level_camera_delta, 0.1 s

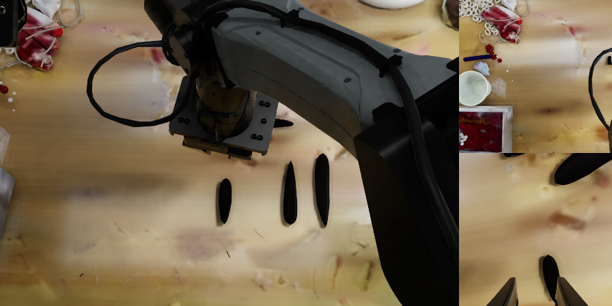R -16 624 302, -6 100 5, 97 7 -22, 25. L -218 372 298, 0 87 49, 100 2 -4, 98. Camera 693, -1 90 43, 100 1 0

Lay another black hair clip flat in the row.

R510504541498553502501 L500500500500500500500
